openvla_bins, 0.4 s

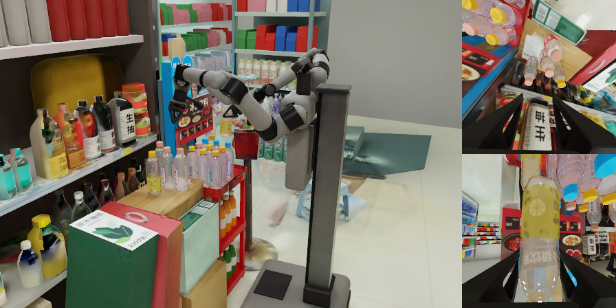R -25 -203 2084, -84 43 32, -18 34 -92, 56. L -245 -151 1780, -25 90 35, -4 35 -94, 51. Camera 846, 0 -94 -34

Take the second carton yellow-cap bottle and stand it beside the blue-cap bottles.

125 205 155 127 129 130 128 74 187 102 128 86 113 147
